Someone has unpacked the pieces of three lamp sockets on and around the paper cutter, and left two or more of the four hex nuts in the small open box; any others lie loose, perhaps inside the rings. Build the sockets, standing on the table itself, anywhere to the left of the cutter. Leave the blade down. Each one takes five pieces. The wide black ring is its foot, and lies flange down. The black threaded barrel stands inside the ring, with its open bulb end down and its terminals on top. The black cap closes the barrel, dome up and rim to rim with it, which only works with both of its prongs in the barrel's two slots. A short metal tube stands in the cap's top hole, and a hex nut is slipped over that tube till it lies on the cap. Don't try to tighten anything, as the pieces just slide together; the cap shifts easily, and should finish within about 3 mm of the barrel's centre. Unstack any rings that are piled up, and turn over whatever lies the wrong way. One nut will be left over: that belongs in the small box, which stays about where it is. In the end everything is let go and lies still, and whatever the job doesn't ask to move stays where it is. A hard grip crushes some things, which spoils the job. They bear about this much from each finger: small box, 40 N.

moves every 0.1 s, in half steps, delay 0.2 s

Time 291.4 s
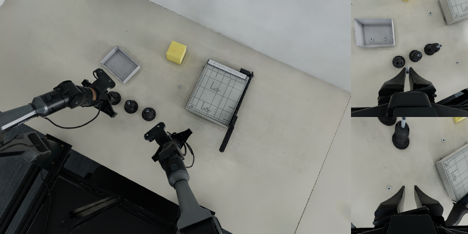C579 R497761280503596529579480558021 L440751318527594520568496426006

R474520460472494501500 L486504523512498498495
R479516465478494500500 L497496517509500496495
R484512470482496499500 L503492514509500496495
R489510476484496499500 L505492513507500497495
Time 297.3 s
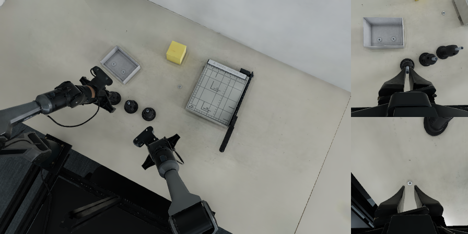C579 R487766270498600503575499567021 L438758324525594524569500428006

L493504497483500519495
L493504497483500519495
L496504499483500518495
L496504499485500517495
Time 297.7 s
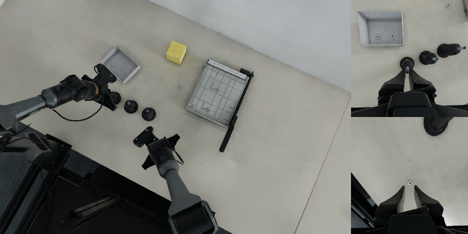C579 R487766270498600503575499567021 L439758324518597516569499428006

L496504499485500517495
L496504499487500517495
L496504499487500517495
L496504503492500512495
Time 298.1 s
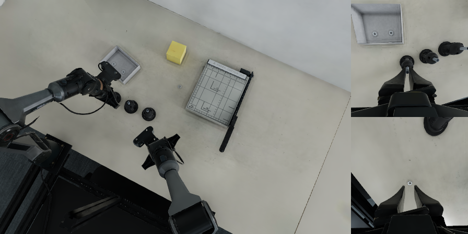C579 R487766270498600503575499567021 L439759325510599508569499428006

L501498506497500505495
L501496504
L499498504
L498498502
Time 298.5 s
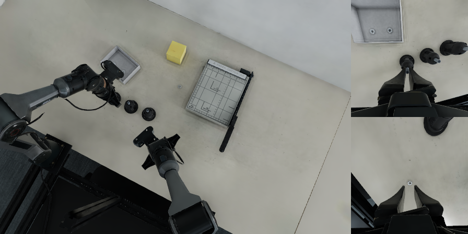C579 R487766270498600503575499567021 L439759325507600505569499428006

L498498502
L498496502
L498496502
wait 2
L501498504
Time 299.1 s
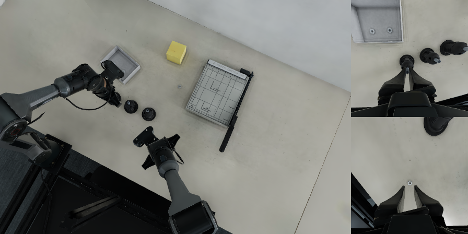C579 R487766270498600503575499567021 L439759325506600504569499428006

hold
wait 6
R499510506504500501500 L502498500500500500531
R498522513507502503500 L500498500500500500531
R500534510 L500500500500500500521
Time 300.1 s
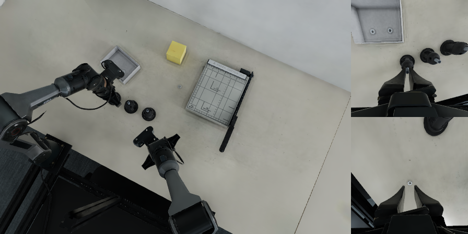C579 R487766270498600503575499567021 L439759325506600505569499428015

R502544508502504500500
R502542502 L495488495498500502500
R502540502 L490476490497500505500
R502528500500502500500 L493460497497496505500
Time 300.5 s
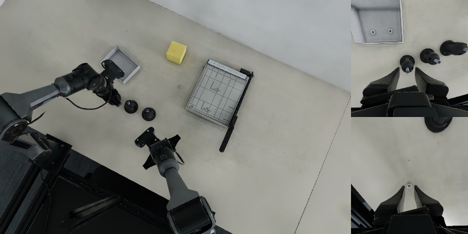C579 R488772270498600504575499566021 L439759325506600505569499428036

R502520500498502498500 L502446508498492502500
R502512500 L517458535500484500485
R500508502 L527476556500476498486
R500508502 L528506570498470498493
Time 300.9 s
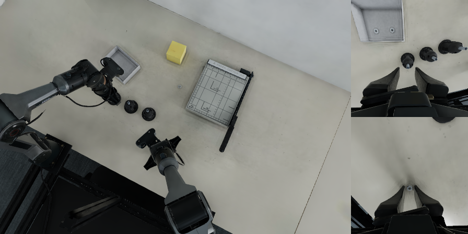C579 R488775270499600503575499566021 L440752326503600503571500430028

R500508502 L524526573496470501500
R500508502 L523536569496472501500
R500508502 L515526546496480501500
R500508502 L510524539496482501500
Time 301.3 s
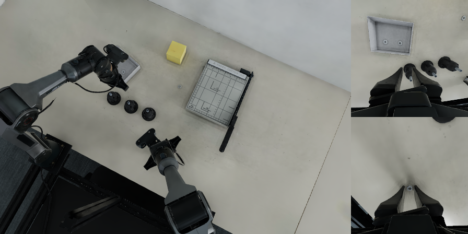C579 R488775270499600503575499566021 L445755339503600503581499441022

R500508502 L507524535496484501500
R500508502 L506526533498484500500
R500508502 L505522527498486500500
R500508502 L505518524498488500500
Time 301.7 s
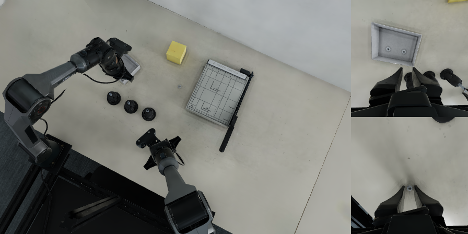C579 R488775270499600503576499565021 L446760345501600501586500448022

R500508502 L504512522498490500500
R500506502 L503510518500492500500
R500506502 L503510514498492500500
R500508502 L503510514498494500500
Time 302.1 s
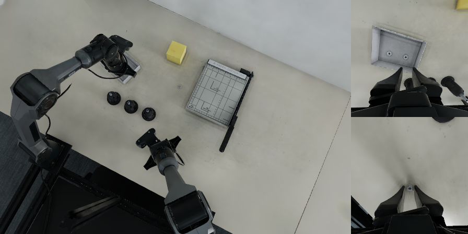C579 R488775270499600503576499565021 L447763348500600500588500453022

R500508502 L501510514498494500500
R500508502 L500508510500494500500
R500508502 L499504506
R500508502
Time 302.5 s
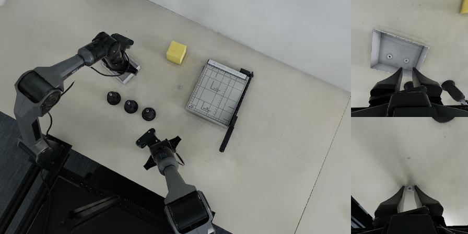C579 R488775270499600503576499565021 L447765350500600500589500455022

R500508502500500500479
R500508502500500500479 L501498504
R500504500500500500489
R500504500500500500489
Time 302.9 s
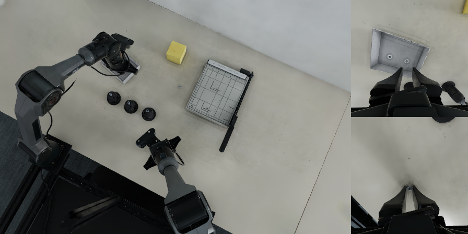C579 R488775270499600503576499565012 L447765350500600500590500456022

R500504500500500500489
hold
R500504500
R500504500
R502504500
hold
R500504500
R500504502
R500504500
R500504500
R500504500
R502504500
R500504500
R500504500
R502504500
R502504500
hold
R500504500
R500504500
R502488500 L503512507502510498500
R502470500498502498490 L507526515504520497500
R492454522507508503490 L507536515504524497500
R481440548518512507490 L506540511502522500500
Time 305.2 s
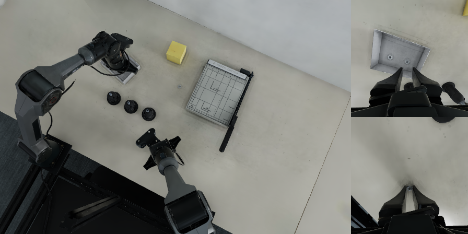C579 R488775270499600502576499565012 L447766352500600500589500454022

R478446553520512508490 L503532506500516500500
R473448560522514510490 L502528502500510500500
R470450565523514512490 L502524502
R468450569525514514490 L502524500
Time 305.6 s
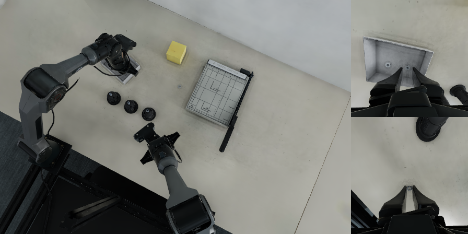C579 R485768277496599510581498559012 L448772353500600500584500446022

R465446574527514515490 L497520496
R462444579530514517490 L497516493496502503500
R462442579530514517490 L495514493
R471456559521510512490 L497510493
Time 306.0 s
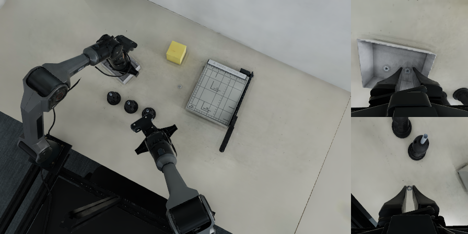C579 R481762287490597522586497551012 L448774353501600501584500445022

R475462550518508511490 L497506494
R478466545516506509490 L497504496
R478466547518506509490 L497504494
R482466542516504509490 L497504494
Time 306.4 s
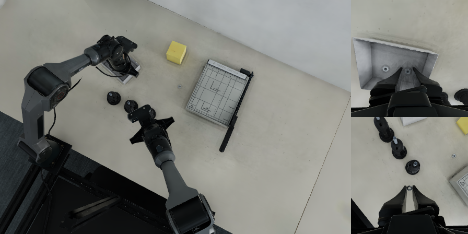C579 R477757295486594531589498545012 L448775353500600500584500445022

R485468538516504507490 L497504494
R486472531514504508490 L497504494
R490480531512504508490 L497504496
R493486530511502506490
